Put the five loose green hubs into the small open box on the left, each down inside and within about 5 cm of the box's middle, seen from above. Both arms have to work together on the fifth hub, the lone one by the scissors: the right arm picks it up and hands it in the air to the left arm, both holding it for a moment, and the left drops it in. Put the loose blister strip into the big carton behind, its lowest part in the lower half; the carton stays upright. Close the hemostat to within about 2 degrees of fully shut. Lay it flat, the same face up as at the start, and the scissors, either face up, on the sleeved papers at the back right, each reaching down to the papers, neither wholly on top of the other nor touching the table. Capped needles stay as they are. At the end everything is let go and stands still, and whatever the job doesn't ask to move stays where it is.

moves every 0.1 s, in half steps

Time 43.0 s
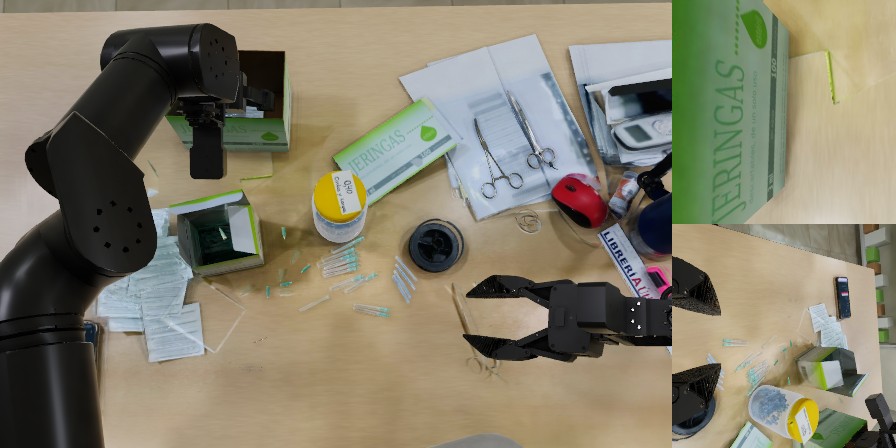C576 R545697265424564510514500599049e644619196 L461729358501596529400500504087e445623273

hold
hold
hold
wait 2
L498480500
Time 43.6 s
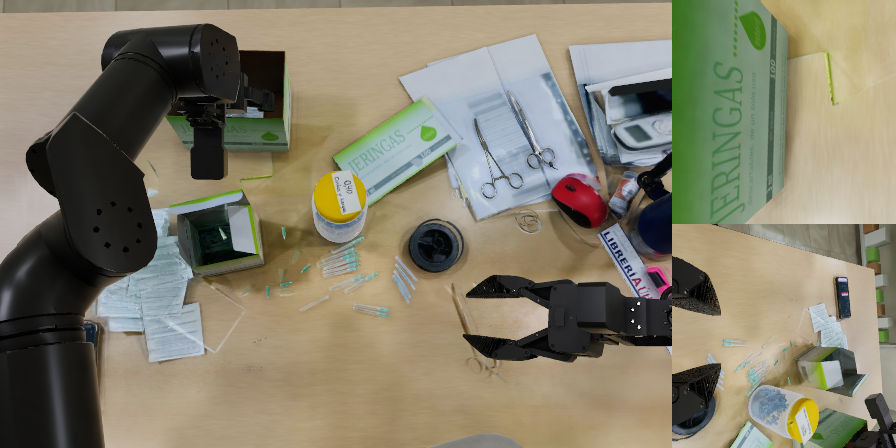C576 R545697265424564510514500599049e644619196 L461729358501596529400500504087e445622273

L498462500
L500422504
L500396504
L500376502502496496500
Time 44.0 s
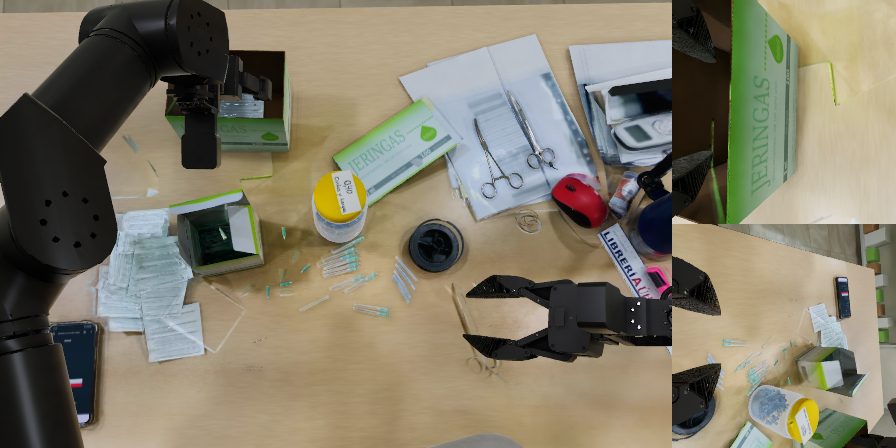C576 R545697265424564510514500599049e644619196 L461717357500596528400499504087e441614273

L500374496502490494500
L494400474499468484500
L493426456494450474500
L486454441490442471500
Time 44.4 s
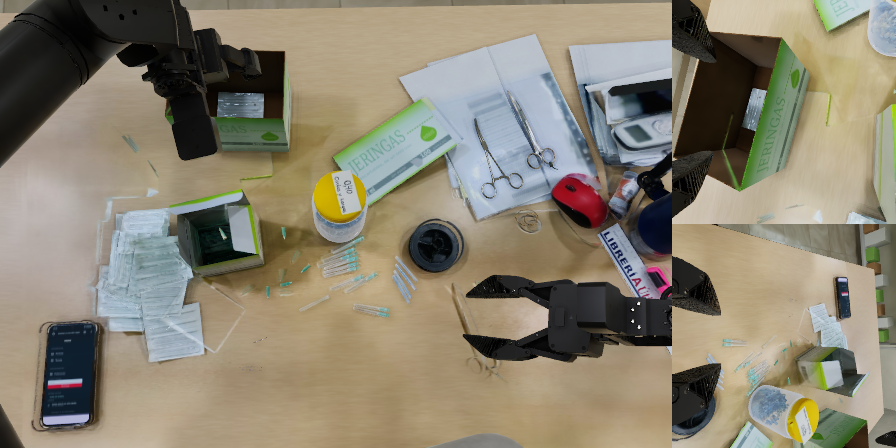C576 R545697265424564510514500599049e644619196 L460698352504596527402509482087e427601268

L492460442492440471500
L494466442492440471500
L494468442492440471500
L494468444492440471500
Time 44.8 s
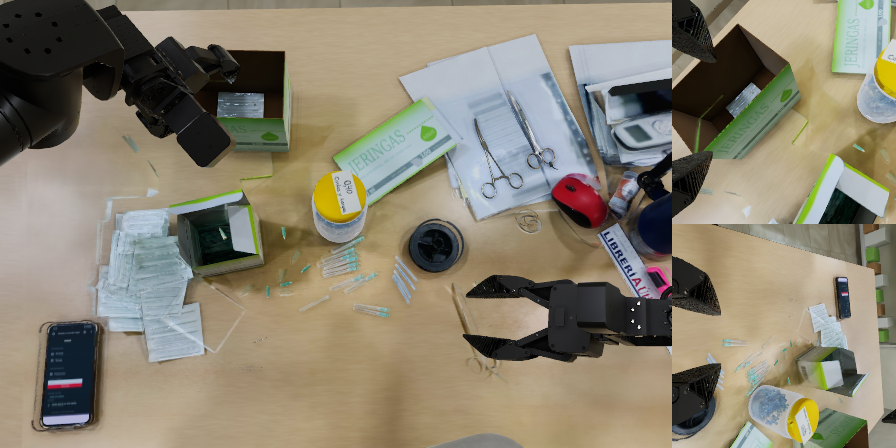C576 R545697265424564510514500599049e644619196 L457690340514596524428526436087e407597255

L494468444492440471500
L498468442492440473500
L502472440492438473500
L509476437490440473494
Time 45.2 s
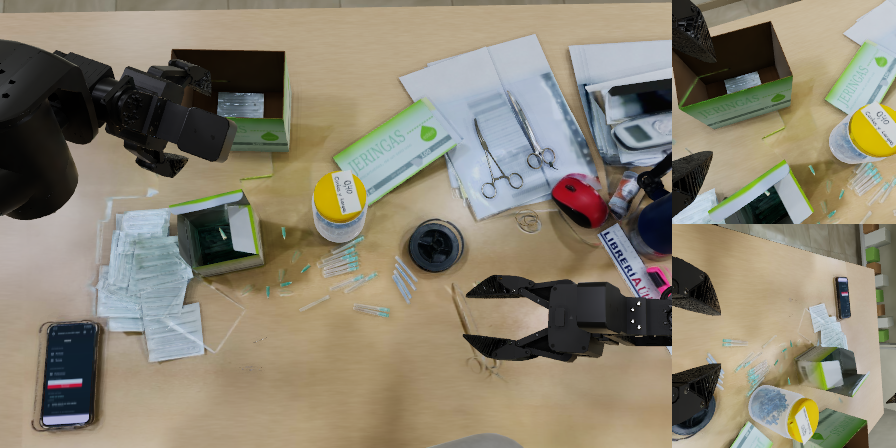C576 R545697265424564510514500599049e644619196 L456686328521594526470531410087e397598245

L511480437490440475494
L523488432488440479486
L531496426487440481489
L547512424485446487477
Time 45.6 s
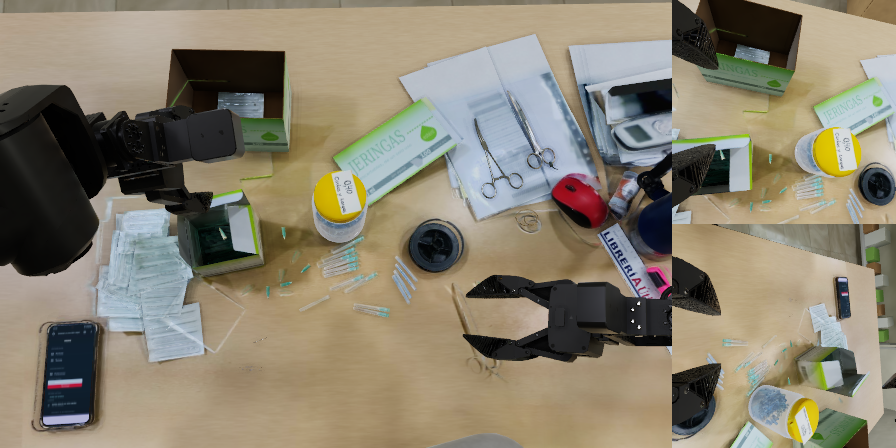C576 R545697265424564510514500599049e644619196 L461685314523593527518523404073e394599241

L535514451490468495482
L543518455490474497487
L529516462492474497495
L552540446486474499480
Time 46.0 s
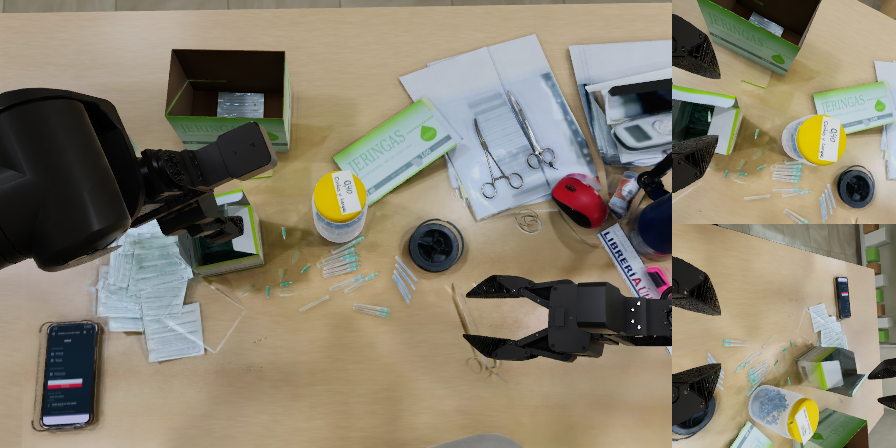C576 R545697265424564510514500599049e644619196 L469689304520595525539515409056e399601248

L574562437480464501481
L585590426474466504469
L576602436478468504478
L554624446482476503478
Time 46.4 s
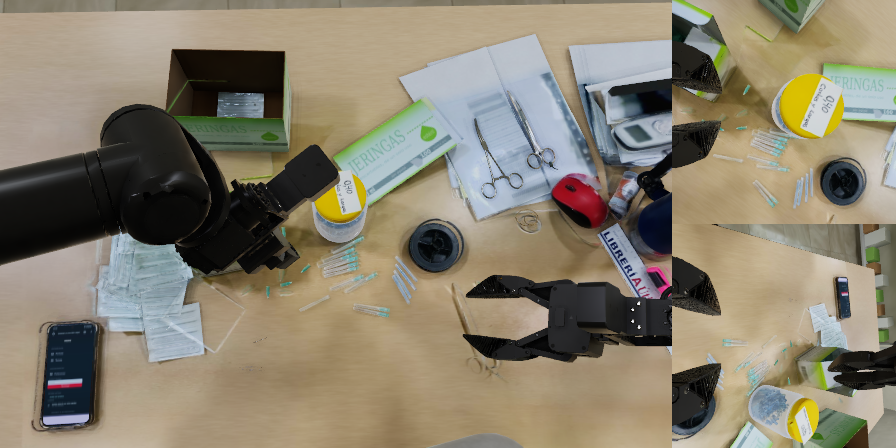C576 R545697265424564510514500599049e644619196 L485706293516597516560504420025e410606259

L541634457484482503487
L520624474490490503492
L509610487494498502500
L502576494
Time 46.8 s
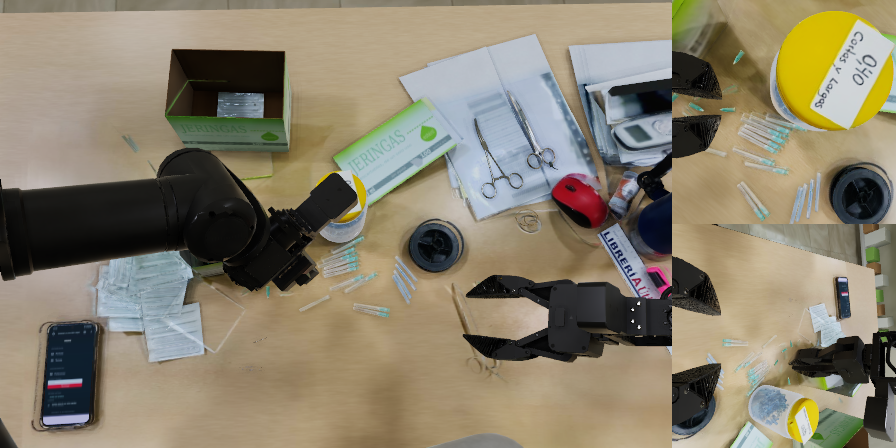C576 R545697265424564510514500599049e644619196 L490728289514598512565500424015e418617265

L500548494
L500522498
L498510496
L498502498
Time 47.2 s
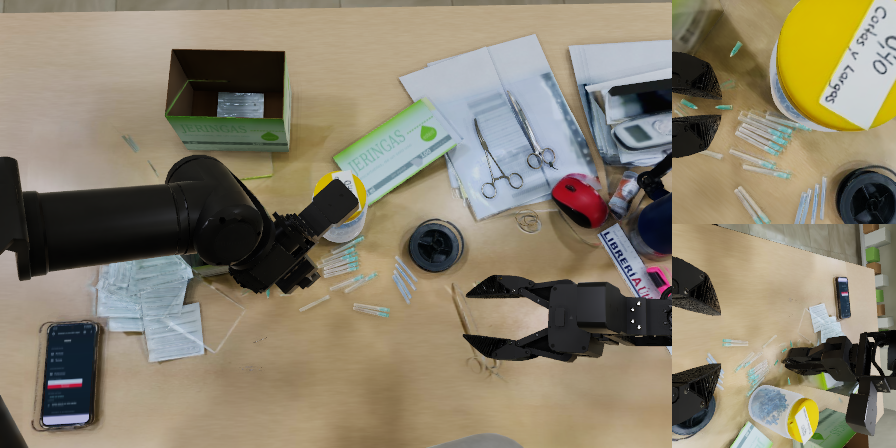C576 R545697265424564510514500599049e644619196 L490732289514598511565500424015e420620266

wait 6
L500516500
L500532500500502500500
L500538496
L500534494
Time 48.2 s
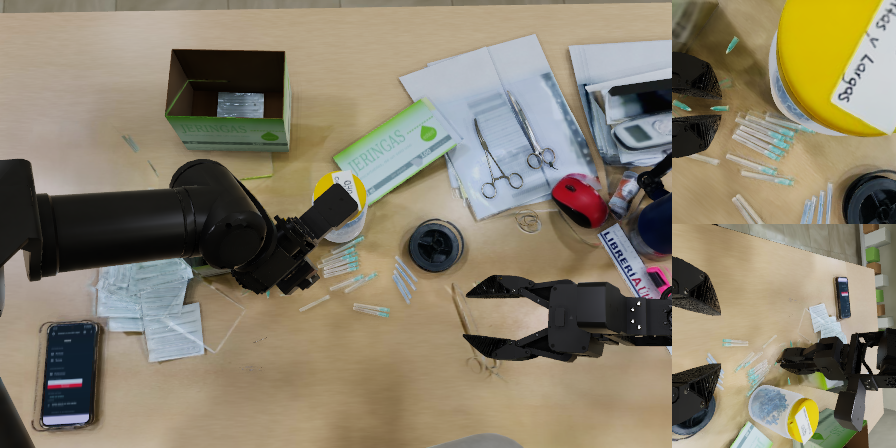C576 R545697265424564510514500599049e644619196 L490737289513598511564500423015e421622266

L502518498500502500486
L502508496500502500486
L502502498500500500491
hold
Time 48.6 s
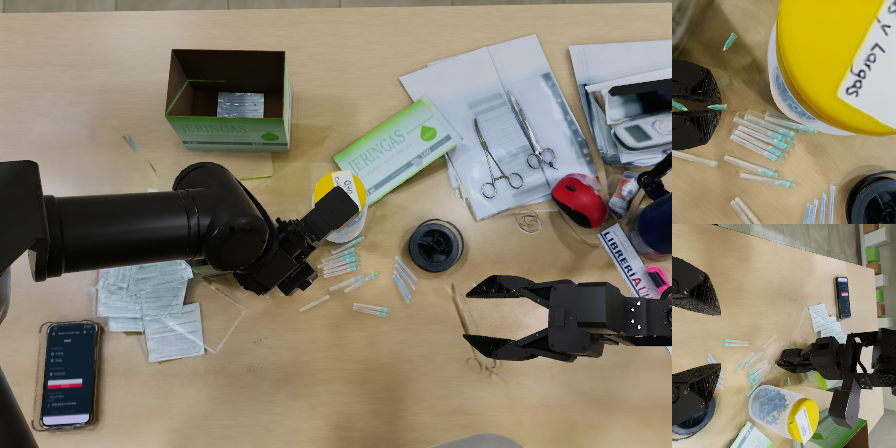C576 R545697265424564510514500599049e644619196 L490739289513598511563500423005e421623266

hold
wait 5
L498482498
L498464496
L492428501
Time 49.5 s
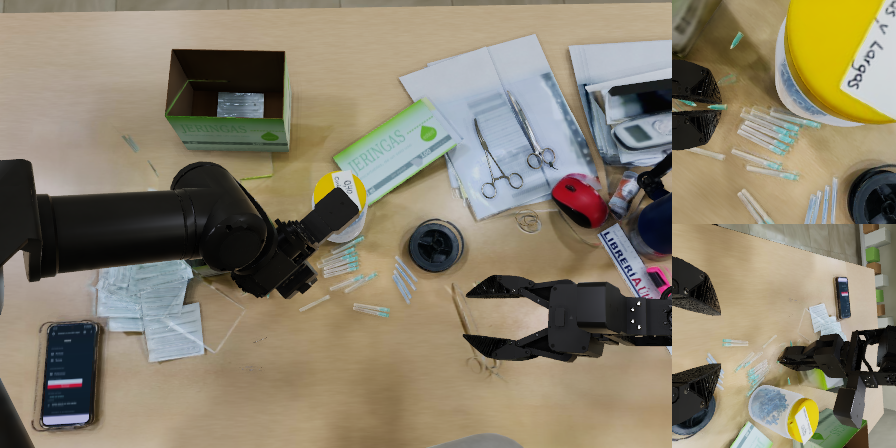C576 R545697265424564510514500599049e644619196 L489735287513599510563499423005e420620265

L490400505502502500496
L468382504508510503496
L448378502513516509496
L415402496517526515496
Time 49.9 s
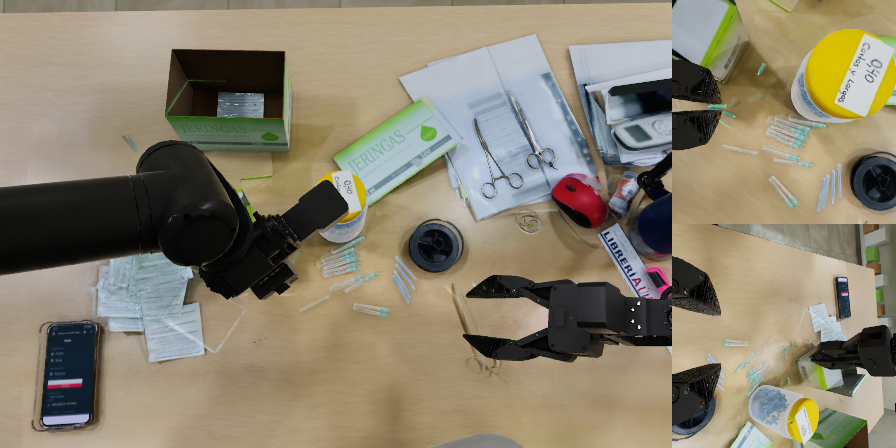C576 R545697265424564510514500599049e644619196 L481714286509599514556507417005e412608260

L396424498521534519496
L383452492522538520496
L385468492522540522496
L412488502517532519496
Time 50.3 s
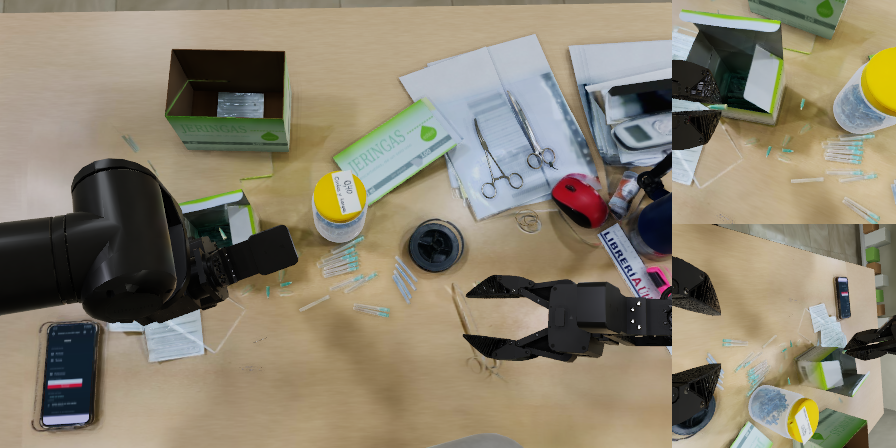C576 R545697265424564510514500599049e644619196 L459705286499596528529527408005e400602250

L439500516513524515496
L481520537507512508496
L514534549502504502496
L520554553
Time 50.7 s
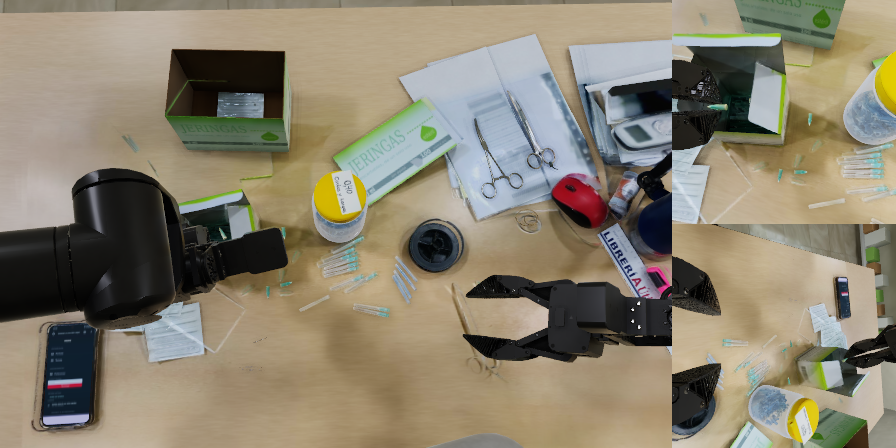C576 R545697265424564510514500599049e644619196 L456710294498594533519533407005e400605251

L513568545
L500576530
L496574522
L493556513
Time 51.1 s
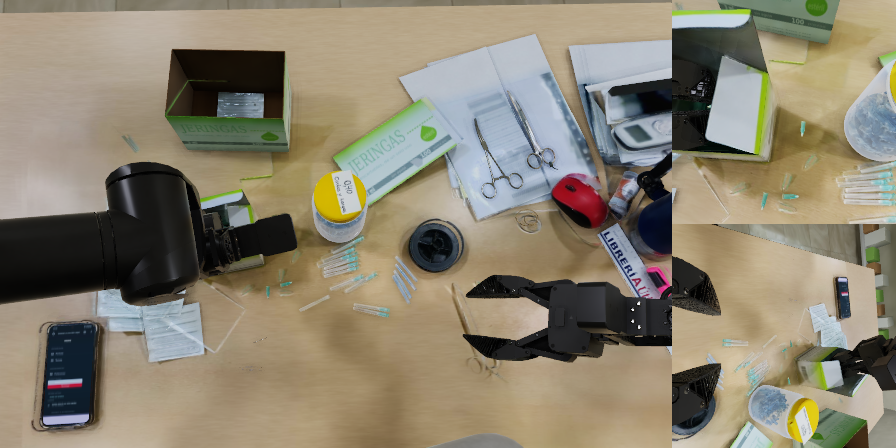C576 R545697265424564510514500599049e644619196 L457722301498594533519533407005e405610256

L494540506
L498518506500500502514
L498506500500500502505
hold
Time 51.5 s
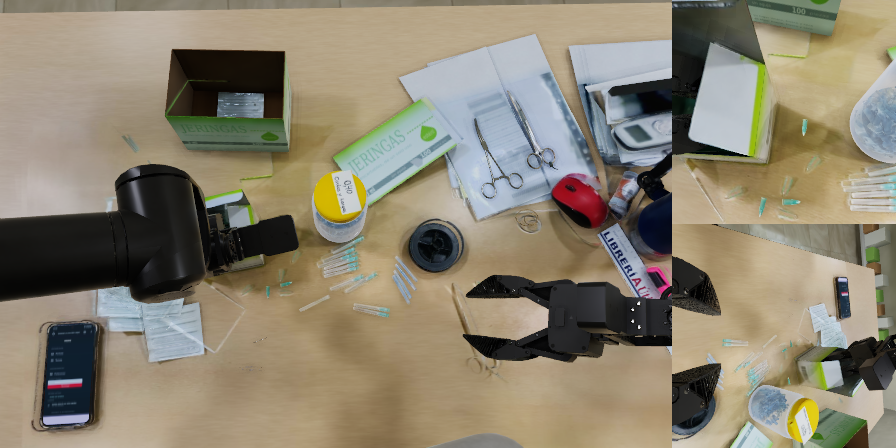C576 R545697265424564510514500599049e644619196 L457727301497595532519532407011e407612258

hold
hold
hold
hold
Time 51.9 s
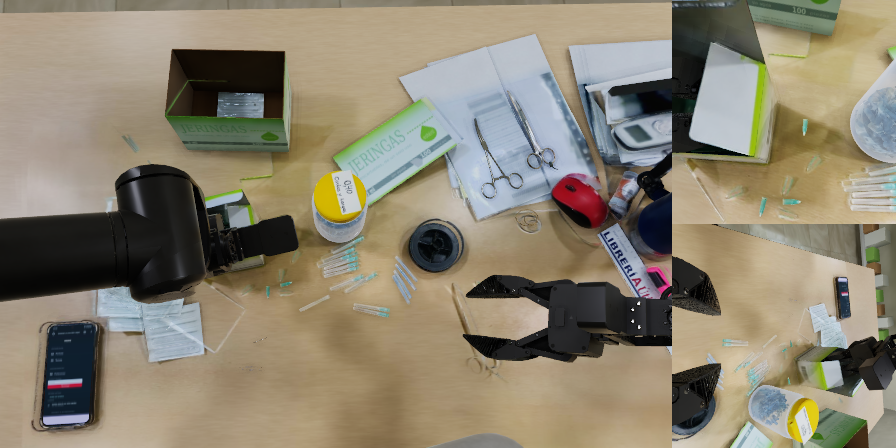C576 R545697265424564510514500599049e644619196 L457727301497595532519532407008e407611257

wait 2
L500480498
L500462494
L503430484
L504410472500498498500
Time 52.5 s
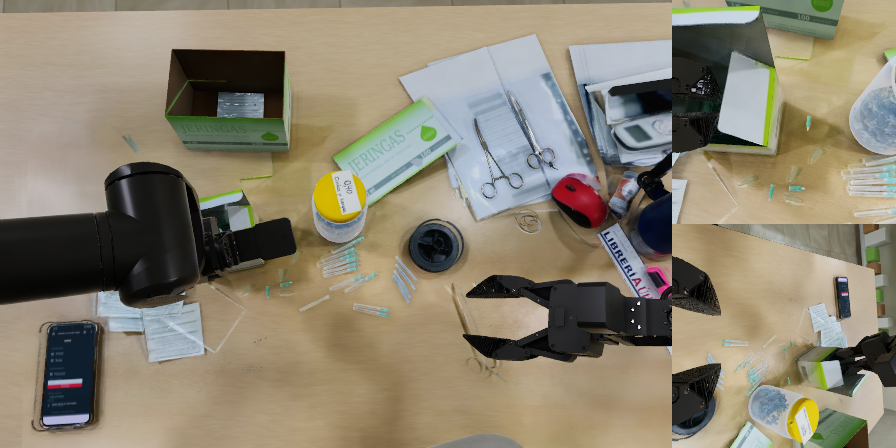C576 R545697265424564510514500599049e644619196 L456719297496595531519531407008e404608255

L499420454502486494500
L490438441503476492500
L495478434497458488500
L508502447497446484500
